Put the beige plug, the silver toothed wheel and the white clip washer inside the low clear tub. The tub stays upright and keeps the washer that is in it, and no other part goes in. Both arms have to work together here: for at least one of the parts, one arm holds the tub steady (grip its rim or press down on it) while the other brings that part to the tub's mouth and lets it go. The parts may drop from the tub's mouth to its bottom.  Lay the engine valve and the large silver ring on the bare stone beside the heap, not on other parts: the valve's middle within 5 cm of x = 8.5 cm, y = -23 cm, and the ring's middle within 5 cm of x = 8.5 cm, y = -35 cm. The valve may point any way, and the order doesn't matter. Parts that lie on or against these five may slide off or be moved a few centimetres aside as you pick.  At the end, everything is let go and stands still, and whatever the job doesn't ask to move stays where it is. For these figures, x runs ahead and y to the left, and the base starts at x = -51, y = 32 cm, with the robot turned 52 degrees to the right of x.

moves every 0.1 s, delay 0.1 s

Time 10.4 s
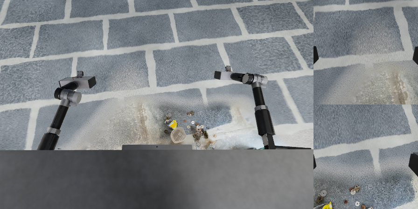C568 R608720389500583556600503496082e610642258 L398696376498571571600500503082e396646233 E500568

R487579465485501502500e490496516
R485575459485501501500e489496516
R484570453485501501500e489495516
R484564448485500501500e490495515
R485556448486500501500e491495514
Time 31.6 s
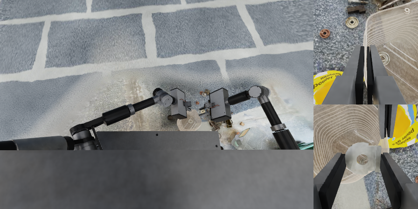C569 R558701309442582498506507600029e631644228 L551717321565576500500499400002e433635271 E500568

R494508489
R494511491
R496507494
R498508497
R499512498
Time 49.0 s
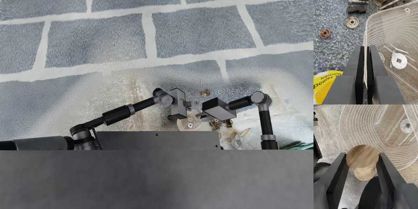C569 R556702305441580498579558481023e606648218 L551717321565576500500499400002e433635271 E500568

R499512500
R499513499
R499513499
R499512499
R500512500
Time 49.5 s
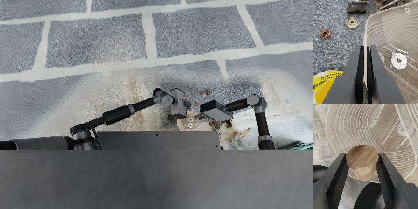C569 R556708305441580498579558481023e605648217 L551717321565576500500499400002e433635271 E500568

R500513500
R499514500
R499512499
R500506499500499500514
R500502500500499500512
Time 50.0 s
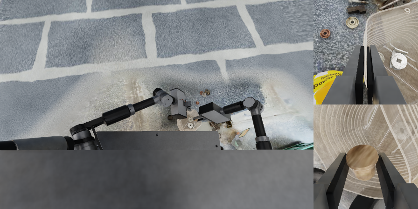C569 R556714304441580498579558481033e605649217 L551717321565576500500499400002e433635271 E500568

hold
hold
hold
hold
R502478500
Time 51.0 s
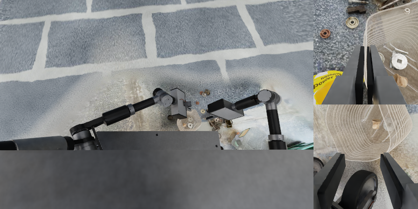C569 R567697304448586497585551492027e612648218 L551717321565576500500499400002e433635271 E500568

R499500499500499500494
R500500499500500500494
R500500500500500500494
R500501500500500500494
hold
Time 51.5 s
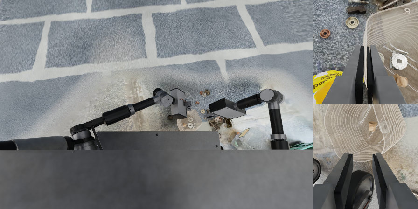C569 R567697303448586497586551492014e614647218 L551717321565576500500499400002e433635271 E500568

hold
hold
R505510500502498497500e504500499
R519535500507491489500e513498493
R536560497513483480500e524495487
R549571492516476475500e531491481
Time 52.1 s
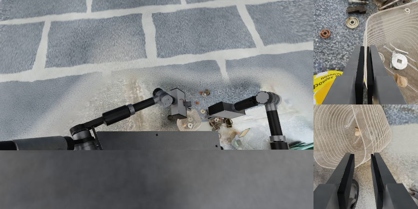C569 R575711305463593503593536510014e619646215 L551717321565576500500499400002e433635271 E500568

R555568487515471474500e532490482
R550554486511473477500e528490485
R532532489506482486500e517493491
R512512494502493495500e507497496
R501502498
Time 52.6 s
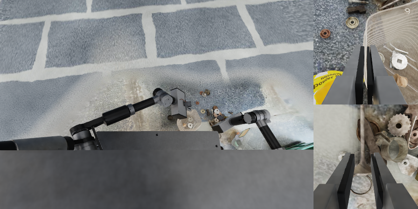C569 R594734300492599512587501549014e630642208 L551717321565576500500499400002e433635271 E500568

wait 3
R500502500
R500503500
R500504499
R499504499
R499504500
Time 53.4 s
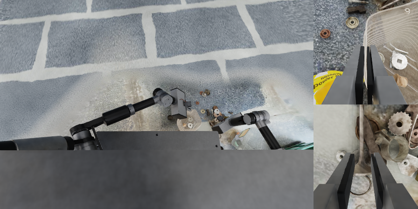C569 R595735300493599512587500549014e630642208 L551717321565576500500499400002e433635271 E500568

R499504500
R499503500
R500504500
R500504500
R499504500
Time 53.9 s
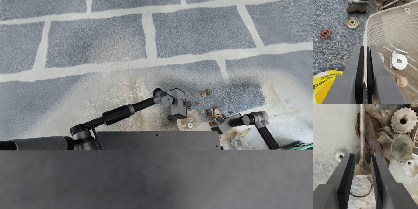C569 R594738299493599512588501548014e630642208 L551717321565576500500499400002e433635271 E500568

R499504499
R499503500
R499504500
R499504500
R499504499
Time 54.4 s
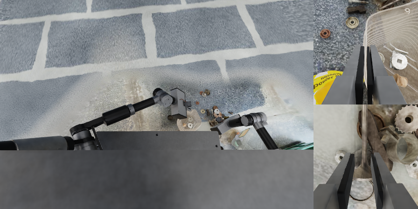C569 R594740299493599512588501548014e629643208 L551717321565576500500499400002e433635271 E500568

R500503500
R500503500
R499503500
R499504500
R500504501
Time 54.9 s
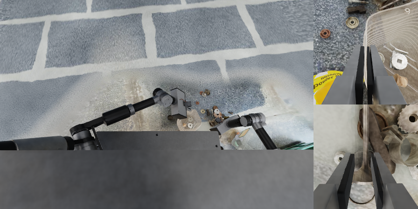C569 R594741299493599512588501548014e628643208 L551717321565576500500499400002e433635271 E500568

R500504501
R499503500
R499503500
R499503500
R500503500
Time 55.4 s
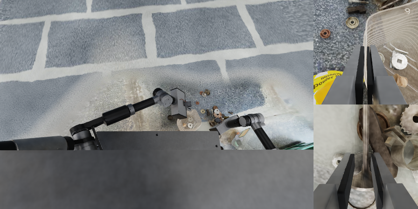C569 R594743299493599512588501548014e628643209 L551717321565576500500499400002e433635271 E500568

R500503501
R500504501
R499504500
R499502500
hold
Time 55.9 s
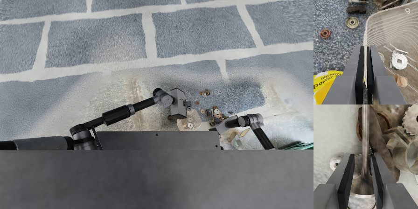C569 R594744299493599512588501548014e627643209 L551717321565576500500499400002e433635271 E500568

hold
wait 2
R500500500500500500495 L500500500500500500524
R500500500500500500495 L500500500500500500524
R500500500500500500495 L500500501500500500506
R500500500500500500495
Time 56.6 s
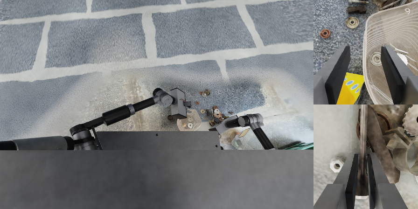C569 R594744299493599512588501548006e627644209 L551717321565576500500499400026e432635271 E500568

R500501500500500500495
R500501500500500500495
R500500500500500500495
R500499500500500500507 L496495500
R500497500 L492491500
R500497500 L491491500
R500497500 L491491500
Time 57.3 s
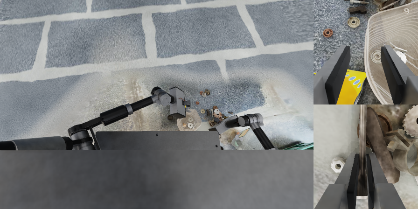C569 R593744299492599512587501549006e627644209 L549713321565576500500500400026e429636271 E500568

R500497500 L491490499
R501497500 L491491500
R501497500 L492492500
R500475500 L480478500e481509491
R500453500 L468464500e470511490
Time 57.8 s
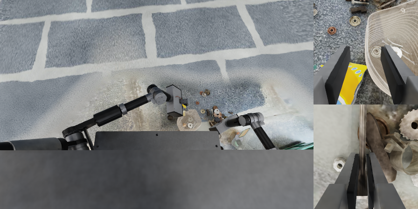C569 R593738300493599512587501549006e628643209 L542706321565576499499500400026e423638269 E500568

R501470502 L481479500
R501494501 L494498500
hold
hold
hold
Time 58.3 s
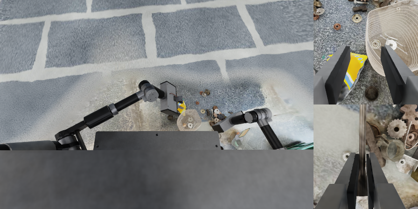C569 R593730300492599513587501549006e628643211 L537700321565576500500500400026e417640267 E500568

R502502508500501499500e495503507
R507507528500502498500e485509522
R508511550500503497500e472514541
R504512567500504496500e462514557
R496510573498504497500e455510569
R483506570496501499500e451503574
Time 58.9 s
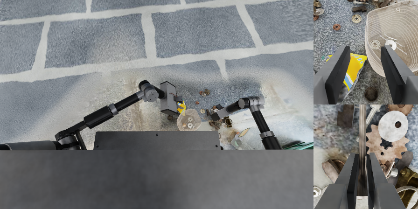C569 R597737325500600510590496544006e616646230 L537700321565576500500500400026e417640267 E500568

R469500562496498501500e451495570
R464496550495497501500e457489562
R465494537496496502500e466487548
R475495521498497502500e479491528
R490496509e493496511
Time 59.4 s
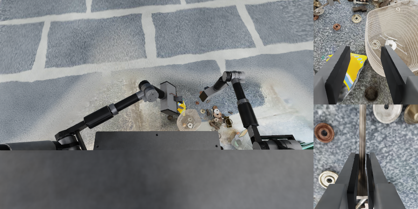C569 R582735349498600503587500549006e597644258 L536700321565576500500500400026e417640267 E500568

R497499502
hold
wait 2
R500506500
R500512500
R499514499
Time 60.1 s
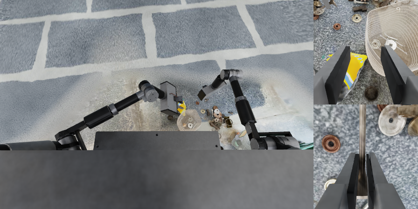C569 R582738348498600502588501548006e595643260 L537700321565576500500500400026e417640267 E500568

R499514499
R499508499
R500508499
R500512500
R500510500
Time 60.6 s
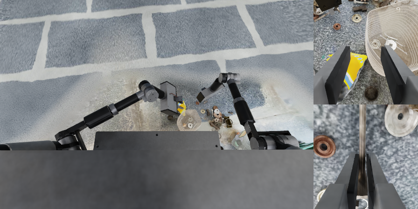C569 R582744348498600502588501548006e595643261 L537700321565576500500500400026e417640267 E500568

R500507500
R500504500500500500515
R499501500500500500515
hold
hold
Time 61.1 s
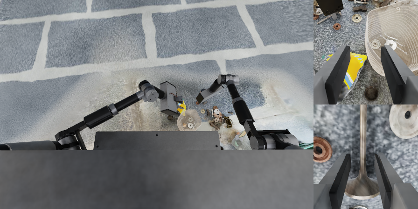C569 R582746348498600502588501548021e595642262 L537700321565576500500500400026e417640267 E500568

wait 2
R500488500
R500475500
R500466493500500500540
R501461486500500500540
R501479490500500500516
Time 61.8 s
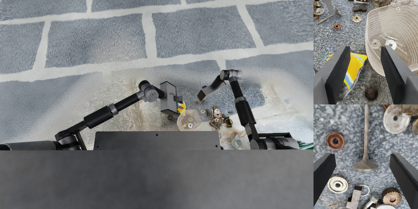C569 R581731346498600502587501549061e595644258 L537700321565576500500500400026e417640267 E500568

R500496498
hold
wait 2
R512504489500501501500e508504489
R540512460498503503500e527509463
R570515431497504504500e547510437
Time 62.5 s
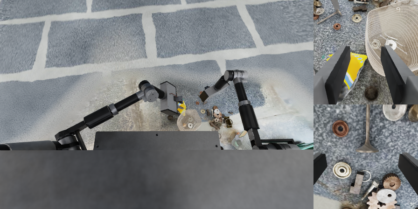C569 R588732339495600502588503547063e602645247 L536700321565576500500500400026e417640267 E500568

R584508418497503504500e556504423
R579498423e553496427
R553494449499499500500e535493451
R523498477e514496479
R505500495
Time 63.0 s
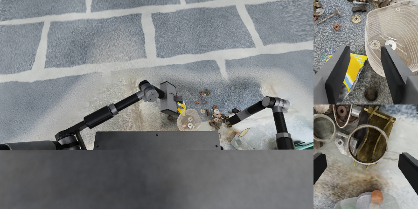C569 R619733306491600497589509546063e621646221 L537700321565576500500500400026e417640267 E500568

hold
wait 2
R499505503
R498511505
R496513505
R496512505
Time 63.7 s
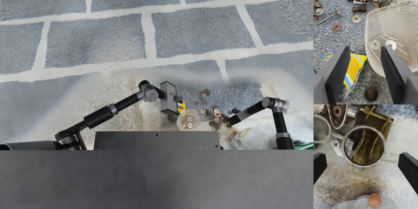C569 R618736308491600498589509545063e621646221 L537700321565576500500500400026e417640267 E500568

R498507503
R499508501
R499511500
R499507500
R499505500
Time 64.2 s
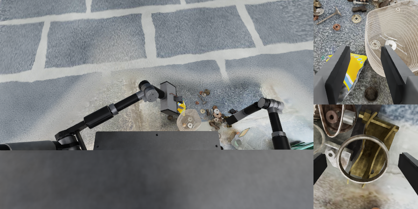C569 R618741309491600498589509545063e619647223 L537700321565576500500500400026e417640267 E500568

R499506500
R499504499500500500495
R500501500500500500495
R500500500500500500494
R500500500500500500494
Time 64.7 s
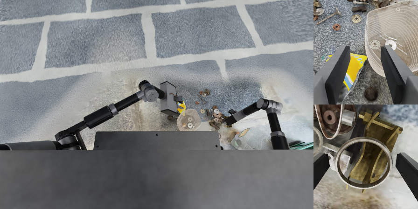C569 R617742309491600498589509545055e619647224 L537700321565576500500500400026e417640267 E500568

R500501500500500500494
R500501500500500500494
R500500500500500500494
R499500500500500500494
R500500500500500500495
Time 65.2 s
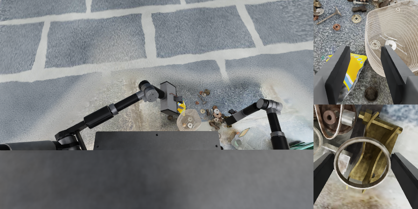C569 R617742309491600498589509545048e619647224 L537700321565576500500500400026e417640267 E500568

R500500500500500500507
R500496500
R500491500
R500478500
R500467500
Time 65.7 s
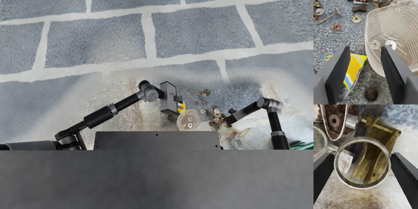C569 R617737310491600498588509546048e619647223 L537700321565576500500500400026e417640267 E500568

R501480501
R501496500
hold
hold
hold
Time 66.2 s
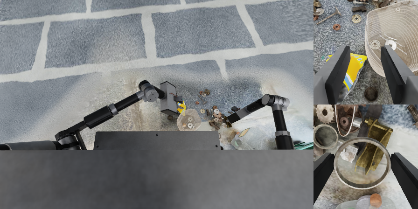C569 R617731310491600499588509546048e620646225 L537700321565576500500500400026e417640267 E500568

hold
R500502505e499501504
R500507517501501499500e496501516
R499513531501502499500e493502531
R497516545500502499500e490500547
R495517553e487497557
R492513560501501498500e486492562
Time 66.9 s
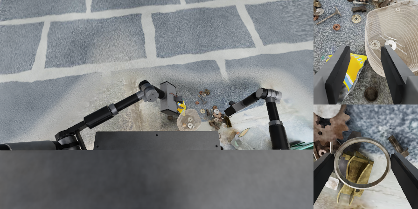C569 R617739327493600499590507543048e617645240 L537700321565576500500500400026e417640267 E500568

R490508560e486487563
R489503558500499498500e486482563
R489500551500498497500e487480557
R489495544500498497500e488479548
R492495532e491483535
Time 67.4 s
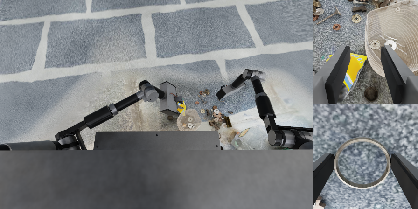C569 R612742355499600499589501545048e610638268 L537700321565576500500500400026e417640267 E500568

R495496520501499499500e495489520
R498497509e498497506
hold
hold
hold
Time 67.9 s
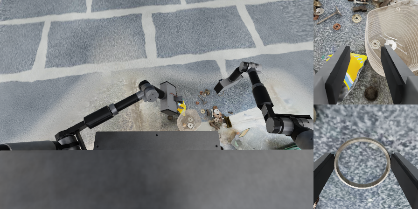C569 R611740361500600500589500545048e608634276 L537700321565576500500500400026e417640267 E500568

hold
R499505497
R499510494
R499510494
R500511497
R500513499
R499510499
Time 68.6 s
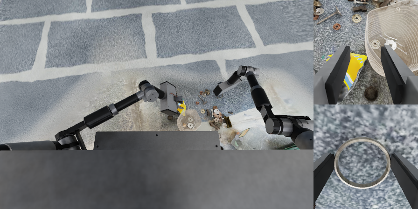C569 R611747357500600499589500545048e608634276 L537700321565576500500500400026e417640267 E500568

R499507500
R500504500500499500516
R500501500500500500516
hold
hold
